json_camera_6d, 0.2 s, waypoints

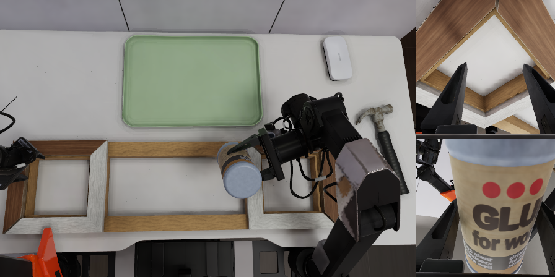R 64 60 705, -93 36 10, 38 89 27, 69. L -406 65 768, 5 19 98, 65 -75 11, 57. Camera 873, 6 -21 -98
{"right": {"position": [0.064, 0.060, 0.705], "rotation": [-0.005, -0.288, 0.958, 0.377, 0.886, 0.268], "gripper": 0.069}, "left": {"position": [-0.406, 0.065, 0.768], "rotation": [-0.757, -0.635, 0.156, 0.652, -0.750, 0.111], "gripper": 0.057}}

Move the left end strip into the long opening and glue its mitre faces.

{"right": {"position": [0.064, 0.060, 0.705], "rotation": [-0.006, -0.287, 0.958, 0.376, 0.887, 0.268], "gripper": 0.047}, "left": {"position": [-0.416, 0.077, 0.763], "rotation": [-0.651, -0.744, 0.148, 0.758, -0.645, 0.095], "gripper": 0.057}}
